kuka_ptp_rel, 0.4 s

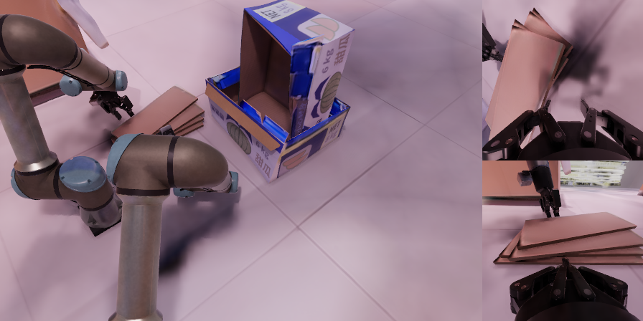R joints 137 -39 98 -195 -58 -207, 313 439 25, 2 81 -59, 100 -2 1, 0. L joints 140 -73 123 -138 -111 13, 272 683 32, 24 -26 -93, -58 74 -35, 68. Camera -6 -471 1009, 40 50 -76, 78 -62 0

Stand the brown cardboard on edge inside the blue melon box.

R: PTP_REL {A1 -0.02, A2 0.01, A3 0.00, A4 0.05, A5 -0.05, A6 0.00}
L: PTP_REL {A1 1.80, A2 0.04, A3 0.09, A4 -0.20, A5 -3.89, A6 2.38}
L: GRIP(68.2)
